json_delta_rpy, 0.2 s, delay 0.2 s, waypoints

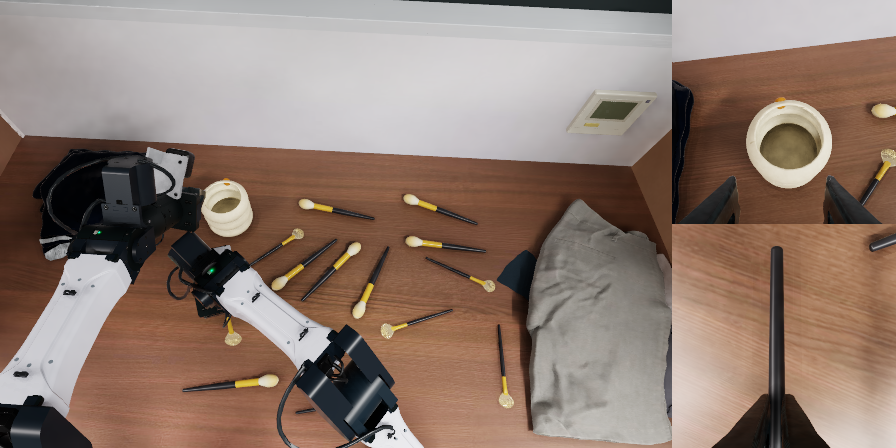R 329 174 64, 16 22 -96, 36 -92 -15, 6. L 472 226 232, 76 -11 -64, -15 -99 0, 41. Camera 65 -45 903, 47 0 -88, 5 -100 2

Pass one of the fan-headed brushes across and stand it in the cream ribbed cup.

{"right": {"position": {"x": -8.8, "y": -30.9, "z": 15.3}, "rotation": {"roll": 2.1, "pitch": 7.3, "yaw": -16.5}, "grip": 0.00}, "left": {"position": {"x": -0.4, "y": -0.3, "z": 0.2}, "rotation": {"roll": -0.1, "pitch": 0.3, "yaw": -0.3}, "grip": 0.44}}
